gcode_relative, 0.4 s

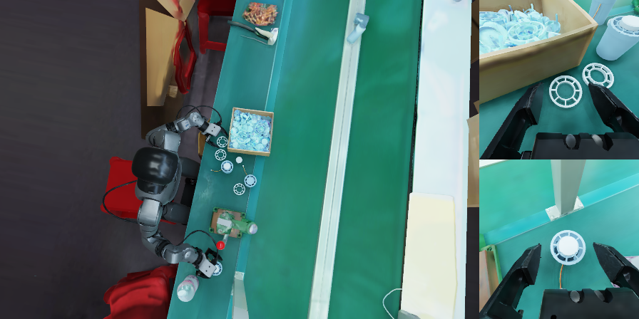R 258 -312 58, 67 -28 -69, -39 -92 0, 80. L 164 252 20, 77 -28 -57, -33 -94 1, 67. Camera 322 -117 1432, -4 20 -98, 98 20 0

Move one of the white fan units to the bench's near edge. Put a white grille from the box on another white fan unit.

T1 G91 G1 X2.3 Y-1.1 Z-14.2 A0.0 B0.0 C0.0 S65.1
T2 G91 G1 X0.0 Y0.0 Z-8.7 A0.2 B-0.1 C0.0 S59.3
